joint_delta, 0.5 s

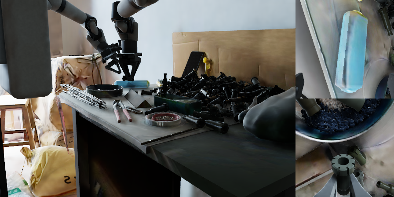R joints -52 -3 -80 -82 -28 41 -75, 385 155 69, 1 0 -100, 79 61 1, 13. L joints -37 58 -36 -60 53 37 -64, 471 383 88, 30 -68 -67, -34 -73 59, 89. Camera -178 -750 210, 57 80 -20, 82 -58 0

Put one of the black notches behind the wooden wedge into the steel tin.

R533385466573476508491487
